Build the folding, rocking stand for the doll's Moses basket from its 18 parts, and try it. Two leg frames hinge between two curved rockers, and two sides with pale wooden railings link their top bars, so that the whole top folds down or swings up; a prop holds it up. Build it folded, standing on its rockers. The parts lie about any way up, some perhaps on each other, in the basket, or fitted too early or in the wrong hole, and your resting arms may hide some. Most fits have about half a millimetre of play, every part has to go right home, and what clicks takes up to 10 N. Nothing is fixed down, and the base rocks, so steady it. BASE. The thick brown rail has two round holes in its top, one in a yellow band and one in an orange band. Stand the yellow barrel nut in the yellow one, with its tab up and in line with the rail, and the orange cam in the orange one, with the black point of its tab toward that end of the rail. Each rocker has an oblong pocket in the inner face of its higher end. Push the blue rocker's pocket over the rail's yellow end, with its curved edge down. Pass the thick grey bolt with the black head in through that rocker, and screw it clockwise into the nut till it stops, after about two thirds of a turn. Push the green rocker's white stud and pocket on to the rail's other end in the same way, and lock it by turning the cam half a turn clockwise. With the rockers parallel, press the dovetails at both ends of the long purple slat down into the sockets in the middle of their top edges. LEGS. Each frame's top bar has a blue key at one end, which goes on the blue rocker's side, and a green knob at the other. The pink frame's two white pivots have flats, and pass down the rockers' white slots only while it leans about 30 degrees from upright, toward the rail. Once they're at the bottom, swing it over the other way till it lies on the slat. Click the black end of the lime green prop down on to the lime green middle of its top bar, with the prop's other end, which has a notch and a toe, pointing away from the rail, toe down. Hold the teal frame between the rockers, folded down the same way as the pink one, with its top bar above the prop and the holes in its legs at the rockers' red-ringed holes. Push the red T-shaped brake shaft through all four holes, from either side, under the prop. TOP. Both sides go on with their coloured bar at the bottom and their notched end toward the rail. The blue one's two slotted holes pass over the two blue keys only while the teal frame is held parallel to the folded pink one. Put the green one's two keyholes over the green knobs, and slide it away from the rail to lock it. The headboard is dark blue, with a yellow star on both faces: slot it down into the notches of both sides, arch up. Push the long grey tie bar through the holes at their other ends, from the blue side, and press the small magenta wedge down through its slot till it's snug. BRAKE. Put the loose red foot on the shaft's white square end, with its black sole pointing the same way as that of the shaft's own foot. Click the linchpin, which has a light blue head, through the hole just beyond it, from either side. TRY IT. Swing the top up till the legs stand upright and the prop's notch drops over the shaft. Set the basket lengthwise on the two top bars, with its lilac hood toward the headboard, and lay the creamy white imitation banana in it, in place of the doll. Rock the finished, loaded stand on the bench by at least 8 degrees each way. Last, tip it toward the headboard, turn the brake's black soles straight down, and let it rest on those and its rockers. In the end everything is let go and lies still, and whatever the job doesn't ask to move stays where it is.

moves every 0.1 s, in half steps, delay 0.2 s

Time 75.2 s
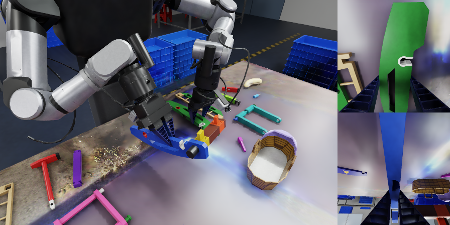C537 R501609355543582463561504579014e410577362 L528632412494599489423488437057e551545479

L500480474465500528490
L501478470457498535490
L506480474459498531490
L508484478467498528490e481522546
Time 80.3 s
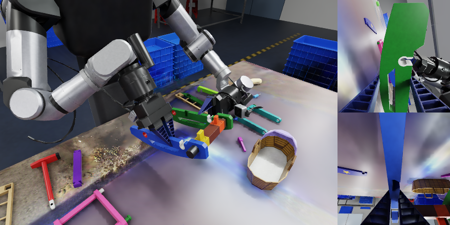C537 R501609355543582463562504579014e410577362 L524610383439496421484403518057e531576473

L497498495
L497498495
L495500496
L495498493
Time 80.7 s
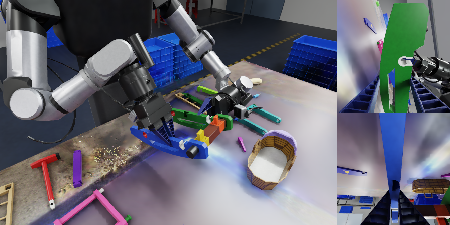C537 R501609355543582463562504579014e410577362 L523610382439496421484403518057e531576473

L497498495
L495498496
L495500496
L495498496
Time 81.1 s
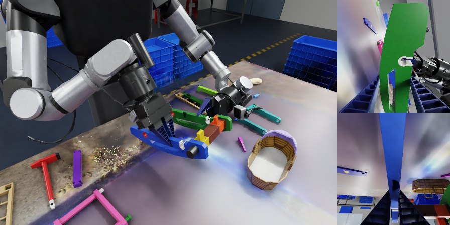C537 R501609355543582463562504579014e410577362 L523610381438496421483403518057e531576473

L497498495
L497498495
L495500493
L495498496
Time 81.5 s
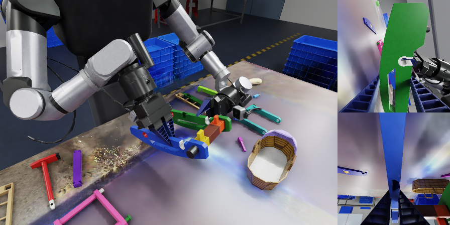C537 R501609355543582463562504579014e410577362 L522610380439496421484403518057e530576473

L498498499
hold
hold
hold
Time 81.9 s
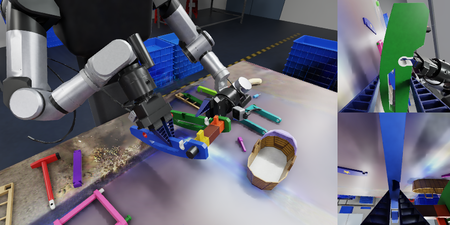C537 R501609355543582462562504579014e410577362 L522610380439496421484403518057e530576473

L500498500502500501516
L500498500502500501516
L500500500500500500514
L503504500
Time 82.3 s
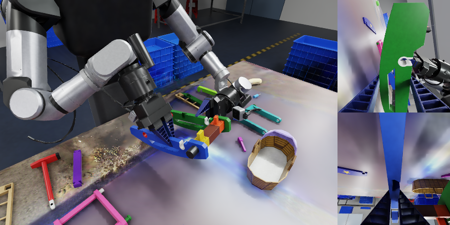C537 R501609355543582463562504579014e410577362 L521609380438496421484403518063e530576473

hold
hold
hold
L512500514
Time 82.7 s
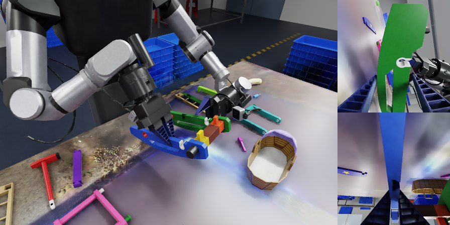C537 R501609355543582463561504579014e410577362 L522609380438496421484403517071e531576473

L525502530
L531504535
L529504531
L526476528507506503460
L527450527517514508460
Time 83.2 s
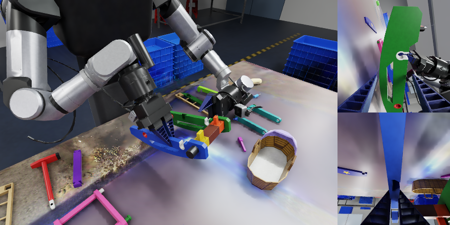C537 R501609355543582463561504579014e410577362 L526610386438496422485403517071e533574474

L506434518530526511470
L487436510542534515489
L475446506548534510500
L476456504552530506500
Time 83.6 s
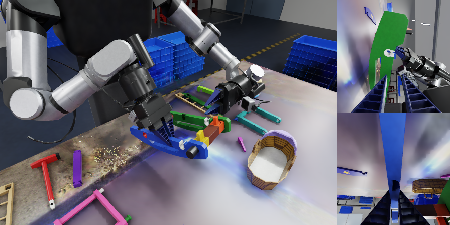C537 R501609355543582463562504579014e410577362 L528599390426505432496400497029e539567475

L476466504556524501500
L478470505557522497500
L482478506559516491500
L485482506560510486500
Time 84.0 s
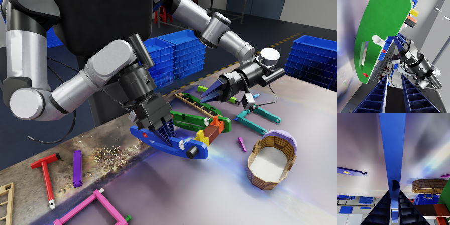C537 R501609355543582463562504579014e410577362 L524592391416523450497407462029e546557471

L491486505558504482500
L495490506558500479500
L503492503554492474500
L504494501551488472500
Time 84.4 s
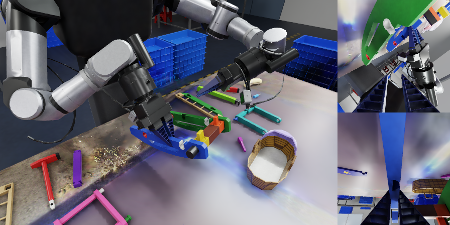C537 R501609355543582463562504579014e410577362 L521589392418548470488434426029e551546467

L510496498548482469500
L514498496546478468500
L521496493540472466500
L522496489537468463500
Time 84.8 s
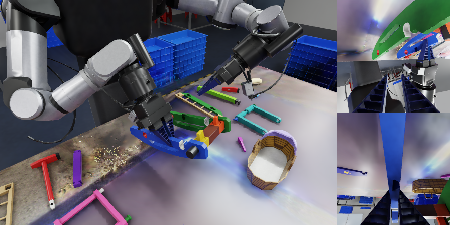C537 R501609355543582463562504579014e410577362 L522588392432572485489470405029e553535462

L524494486530464463500
L525492482526462462500
L528490478520458462500
L526488474514458463500
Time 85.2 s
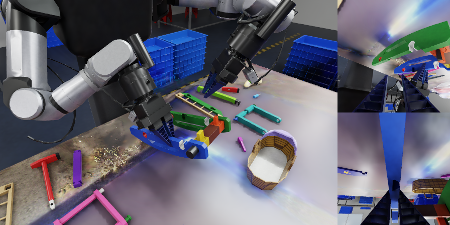C537 R501609355543582463562504579014e410577362 L528587389460591493515498401029e553525458

L525488472509456466500
L522486466503454467500
L516486461499454469500
L511486460495454471500
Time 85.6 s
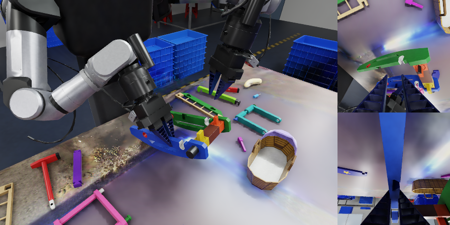C537 R501609355543582463562504579014e410577362 L533585384484598491544500410029e552519455

L504492454490456474500
L496496448487458474500
L482508452491472482500
L471516459493486489500
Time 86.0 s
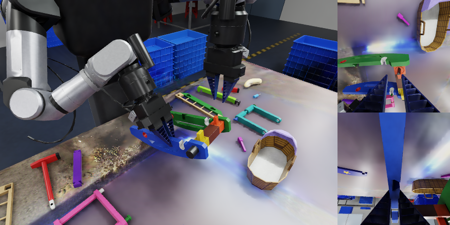C537 R501609355543582463562504579014e410577362 L536583375508599486571484432029e550515449

L485514477495492496500e490518477
L495504493e498514493
hold
hold
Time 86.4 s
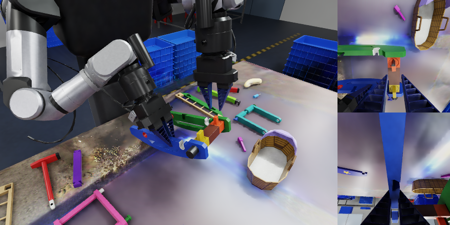C537 R501609355543582463562504579014e410577362 L532585368516597482577477441029e547516442

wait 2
L503520497498490499500
L505542497497480500500
L503550497499488502500
L505544497
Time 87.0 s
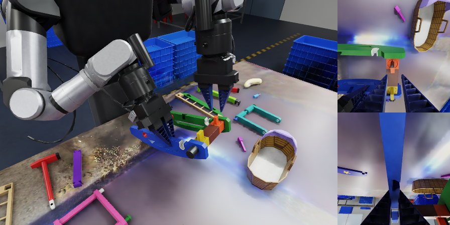C537 R501609355543582463562504579014e410577362 L533588367517597482580476445029e547518442

L505528497
L504516498
L503506497500500500471
L501504498500500500471
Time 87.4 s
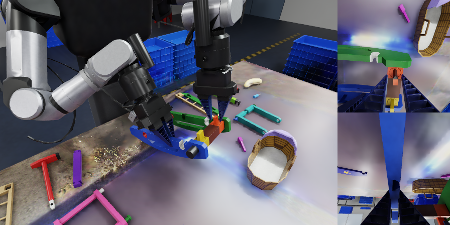C537 R501609355543582463562504579014e410577362 L533595367517597482582476448029e547521442

L503502500500500500484
L500502500500500500492
L500502500500500500492
L500502500500500500492
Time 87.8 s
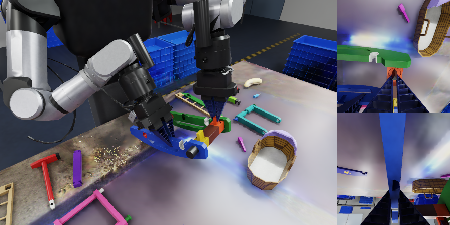C537 R501609355543582463562504579014e410577362 L533595367517597482582476448009e547521442

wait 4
L500500500509546492492
L500500500517592483492
L502498501519604482492
L500498500519602482492e496508492
L501498498518602481492e495512491
L500500500518604481492
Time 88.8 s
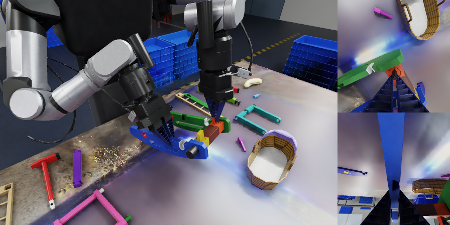C537 R501609355543582463561504579014e410577362 L533596367517597483531478408008e547521441

L500498500519604482492
L500498500519602482492
L500498500518602481492e493508489
L500498500518604481492e495510491
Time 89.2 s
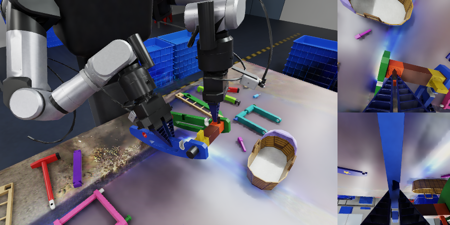C537 R501609355543582463561504579014e410577362 L533596367517597482445494417008e545522438

L498498499519604482492
L500498500518602481492
L500498500518604481492
L500498500519604479492
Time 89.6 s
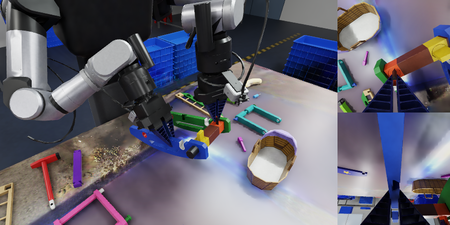C537 R501609355543582463562504579014e410577362 L533596367517597482405511471008e544522437

L500498500519604479492e498508499
L500498500518604481492e502512501
L500500500510558490492
L500498500503514497492
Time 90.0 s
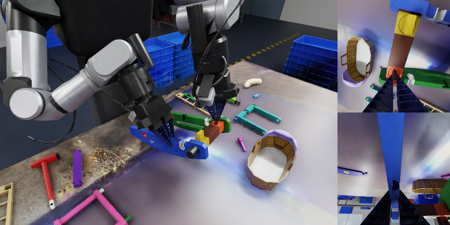C537 R501609355543582463562504579014e410577362 L533596367517597483416524549008e544521436

hold
hold
L500498500500500500516
L500498500500500500516
L500498500500500500513
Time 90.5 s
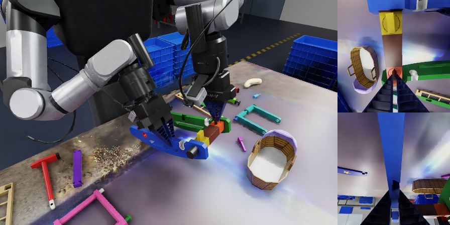C537 R501609355543582463562504579014e410577362 L533596367517597483425524562011e544522436

hold
hold
hold
hold
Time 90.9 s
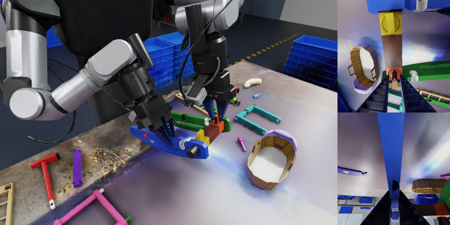C537 R501609355543582463561503579014e410577362 L534596367517597483425524562023e544522436

L497480503
L494462508
L493454505
L493460505
L512472533
L531480558
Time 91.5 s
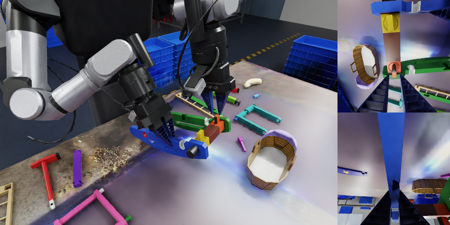C537 R501609355543582463562503579014e410577362 L532589368517597483426524562023e545519438

L548484590
L551482605
L556480612
L553480609
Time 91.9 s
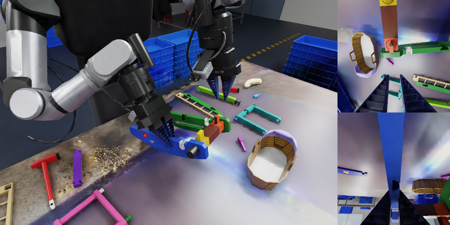C537 R501609355543582463562504579014e410577362 L540584382518597483425525562023e550515451

L542484588
L533490565
L515496533
L504500511e501508511
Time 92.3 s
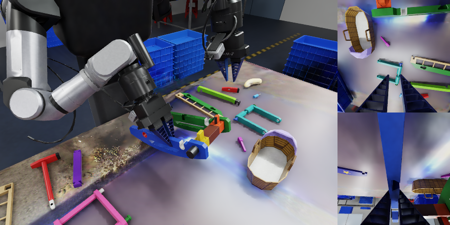C537 R501609355543582463562504579014e410577362 L550580401518597483426525562023e554511472

Le503512500
hold
hold
hold
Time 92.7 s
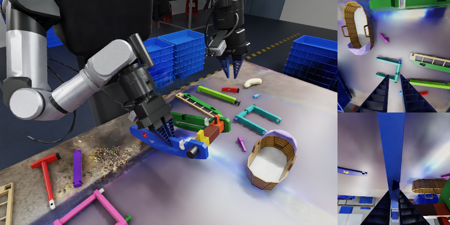C537 R501609355543582463562504579014e411577362 L551580404517597483425524562023e554511476

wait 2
R511516473502504507490
R521534445504506514490
R529544413511512519490e546492504
R532550403517514521490e560482499
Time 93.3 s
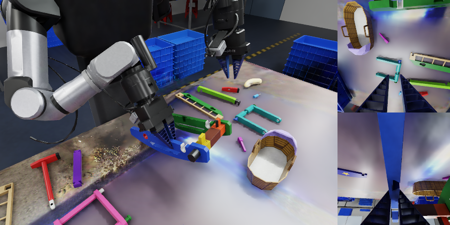C537 R502611352540584463562505578014e413576362 L551580404517597483425524562023e554511476

R528546404523520516490
R523538411526520513490
R519524435525516507490
R512514456520514503490
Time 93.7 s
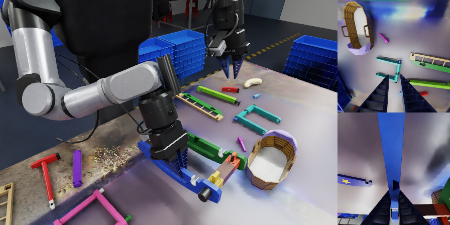C537 R509622333524594474570502572014e424571360 L551580404517597483425524562023e554511476

R508506481510508500490
R503500493
hold
hold
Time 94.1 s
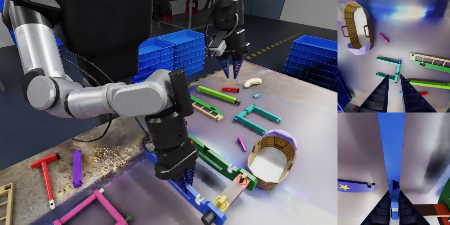C537 R511624327521596481574497567014e430567359 L551580404517597483425524562023e554511476

hold
R500516500
R500532500
R496532502
R496520502
R499508502
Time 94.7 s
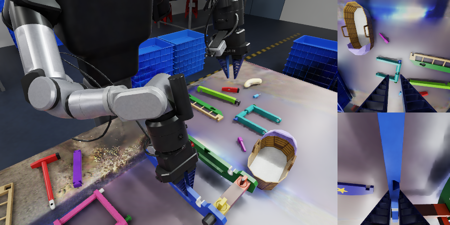C537 R511627327522596481574497567014e429568359 L551580404517597483425524562023e554511476

R497506503e498494493
Re498494493
hold
hold
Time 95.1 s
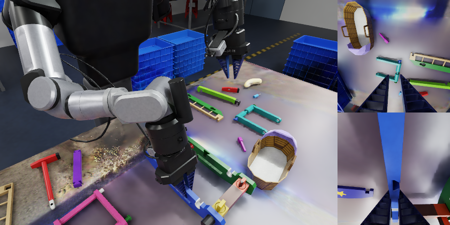C537 R511628327522596481574497567014e429568359 L551580404517597483425524562023e554511476

hold
R499502502499500502516
R499502502499500502516
R499502502502500501513
hold
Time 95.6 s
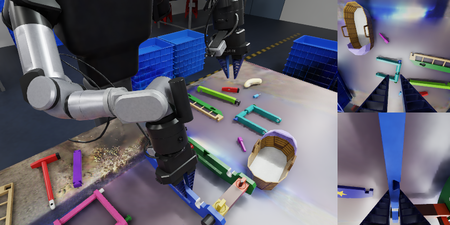C537 R511628327522596480574497567021e429567359 L551580404517597483425524562023e554511476

hold
hold
hold
R496484502
